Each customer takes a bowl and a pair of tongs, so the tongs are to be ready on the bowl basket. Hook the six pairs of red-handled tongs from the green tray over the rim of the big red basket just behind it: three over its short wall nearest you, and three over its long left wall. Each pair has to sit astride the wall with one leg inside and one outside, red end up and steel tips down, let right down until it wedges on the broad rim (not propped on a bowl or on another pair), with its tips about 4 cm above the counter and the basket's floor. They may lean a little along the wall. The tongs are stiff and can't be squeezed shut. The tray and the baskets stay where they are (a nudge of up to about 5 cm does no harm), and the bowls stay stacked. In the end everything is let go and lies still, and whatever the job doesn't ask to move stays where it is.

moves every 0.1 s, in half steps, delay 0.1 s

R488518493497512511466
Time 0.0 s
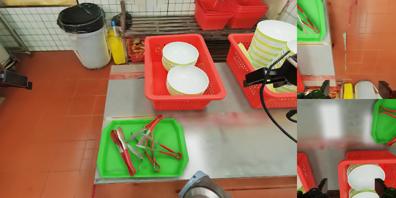C554 R584586328498589545400498500087 L402582322499587550400501497088

R476536484494522523466
R448580467487548548466
R425618454478570567490
R407652442468590583476
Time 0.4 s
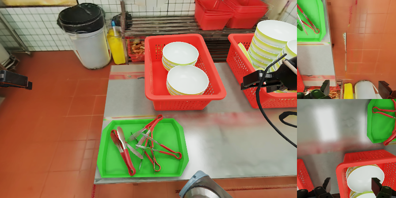C554 R581590326494590544401489509069 L402582322499587550400501497088

R397674437461600591492
R392688434450608592500
R390694433442610593500
R392698432435610589500
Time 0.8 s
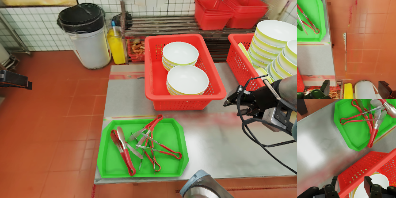C554 R570610319477590536422461549053 L402582322499587550400501497088

R392700432428610586500
R394700432420608582500
R394700432413606578500
R394692434411598571500
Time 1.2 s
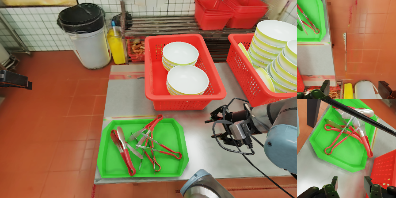C554 R558631312460588526463458583053 L402582322499587550400501497088

R395684436409592565500
R411650447425572550500
R424618456440554537500
R448576472461534524500
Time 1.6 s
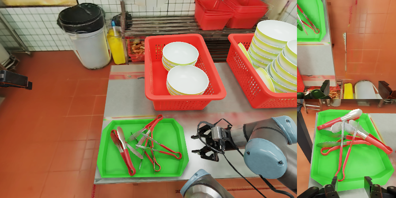C554 R545656303441580514513492599053 L402582322499587550400501497088

R468544483477518513500
R483524491488510508500
R493512496495504504500
R495506497
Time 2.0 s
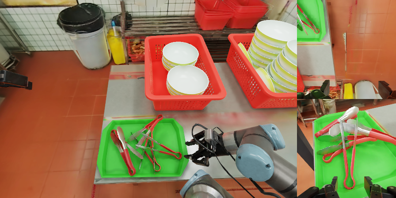C554 R540663301437577511524506597053 L402582322499587550400501497088

hold
hold
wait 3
R487518504
R473536508
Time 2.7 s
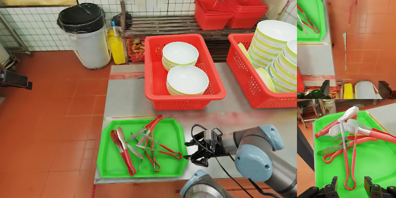C554 R539664300436576511525507597053 L402582322499587550400501497088

R451564511
R433588514
R431588513
R432584510
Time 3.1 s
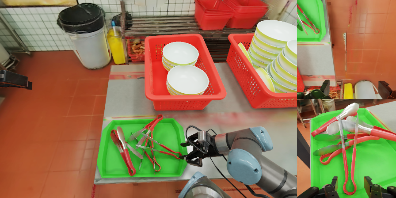C554 R535670302437577511525507597053 L402582322499587550400501497088

R447562505
R461544503
R475528501
R486516502
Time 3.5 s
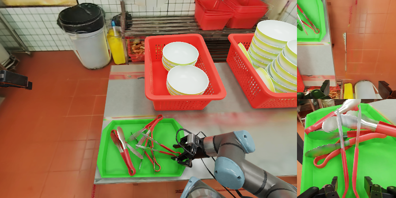C554 R528679303436576511525507597053 L402582322499587550400501497088

R492508500
R496504501
hold
hold
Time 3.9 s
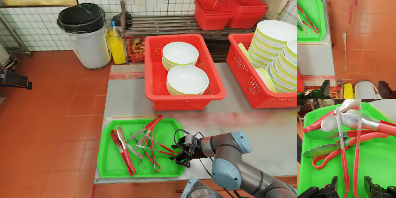C554 R527680303436576511525507597053 L402582322499587550400501497088

hold
hold
R500500500499500498460
R500500500499500498460
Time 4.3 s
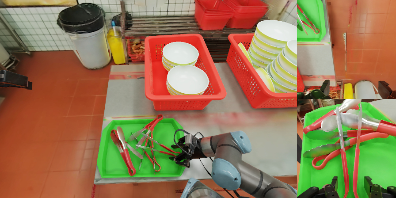C554 R527680303436576511525507597053 L402582322499587550400501497088

R500500500499500498460
hold
R502498499500500500460
R502498499500500500472
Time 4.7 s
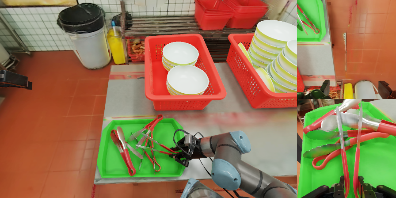C554 R527680303437577510525507597026 L402582322499587550400501497088

R501486502500500500475
R499474504500500500475
R496436520500500500475
R491400534
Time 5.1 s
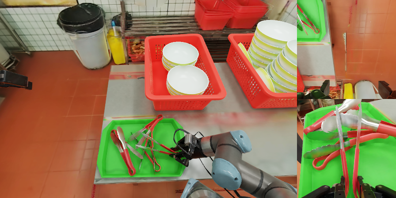C554 R527679303437577510525507597025 L402582322499587550400501497088

R484358559
R477326578
R471306597508492500490
R466296610516482499490
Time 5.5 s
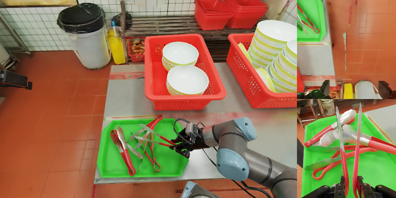C554 R525664310437577510525507597025 L402582322499587550400501497088

R462296624537472491490
R459298635553464482490
R456304647572458470490
R455308656585456462490
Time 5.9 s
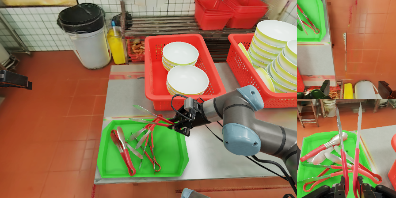C554 R522643322438577512517498599025 L402582322499587550400501497088

R454316666596452450490
R452320673601450440490
R450328682603448427490
R448336689605448418490
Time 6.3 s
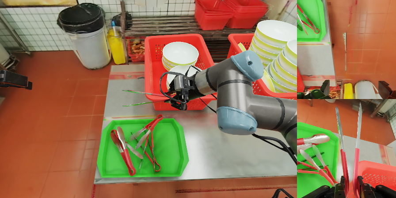C554 R516618344450580533490457590025 L402582322499587550400501497088

R447348698603448404490
R445356707602450394490
R444374715595454384490
R441386720590458375490
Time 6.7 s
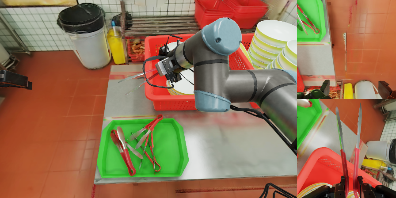C554 R511600367470576558452435559025 L402582322499587550400501497088

R441412727577464368490
R440432731570470364490
R442464724555478371490
R446490717545484380490
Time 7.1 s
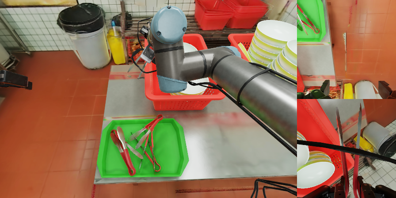C554 R504589395496560580414457528025 L402582322499587550400501497088

R457508676532492405490
R467520639522496427490
R479520590513498452490
R489516553506500473490
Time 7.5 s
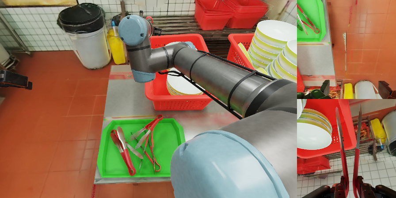C554 R498588418514544589402494519025 L402582322499587550400501497088

R494510529502500485490
R498506515500500494490
R500504508
R502502506
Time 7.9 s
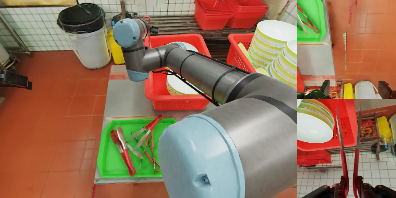C554 R497589423518541590402501519025 L402582322499587550400501497088

R503502503
R503502503
R502504501
R502504501
R502504501
R502504501
R502504501
R502504501
R502502501
R502502501
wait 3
R501512502
R501526502502500501490
R501562502
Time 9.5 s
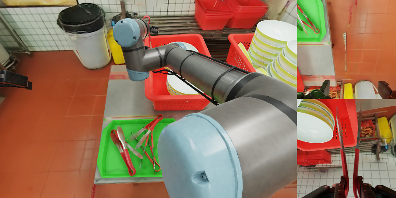C554 R497590423518541590402502519025 L402582322499587550400501497088

R502594499
R502626499
R502648499
R502650499
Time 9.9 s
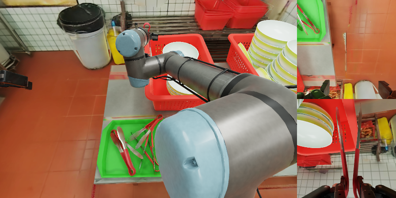C554 R497600423518540590402501519025 L402582322499587550400501497088

R499646498
R499628498
R499612498
R499590498
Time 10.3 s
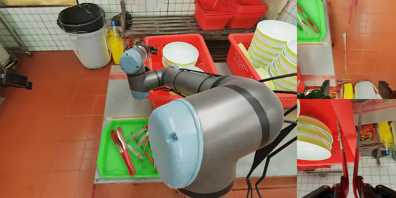C554 R497616423518540590402501519025 L402582322499587550400501497088

R499572498
R499552498
R499536498
R500522500
